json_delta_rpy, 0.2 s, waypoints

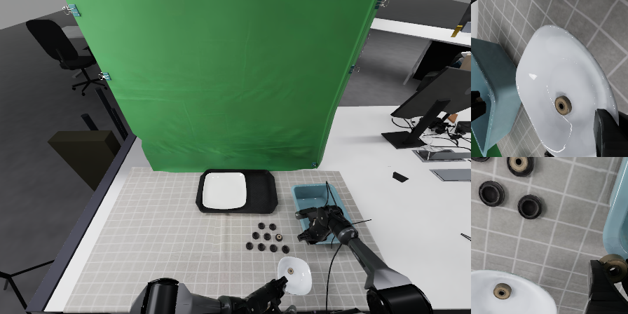R 252 -258 125, 0 1 -100, 24 -97 -1, 20. L 106 -124 84, 40 -63 -66, -37 55 -75, 3. Camera -48 33 923, 69 1 -72, 0 -100 -2

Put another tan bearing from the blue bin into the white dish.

{"right": {"position": {"x": -50.0, "y": 30.1, "z": -5.0}, "rotation": {"roll": -0.6, "pitch": 1.3, "yaw": -11.2}, "grip": 0.08}, "left": {"position": {"x": 0.3, "y": 0.8, "z": -0.4}, "rotation": {"roll": 0.0, "pitch": 0.1, "yaw": 0.1}, "grip": 0.00}}
